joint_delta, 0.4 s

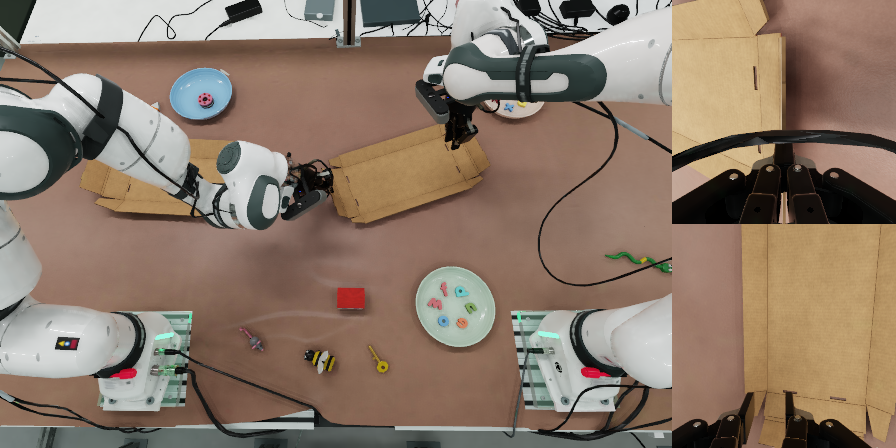R joints 18 19 12 -110 -3 114 -79, 478 -259 158, -25 -9 -96, 91 31 -26, 30. L joints -3 38 -45 -136 -25 196 151, 398 61 50, 17 -53 -83, -26 79 -56, 3. Camera -12 26 938, 33 2 -94, -1 -100 -2

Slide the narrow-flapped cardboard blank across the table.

R502536501541510465509501 L511497488486509501504497
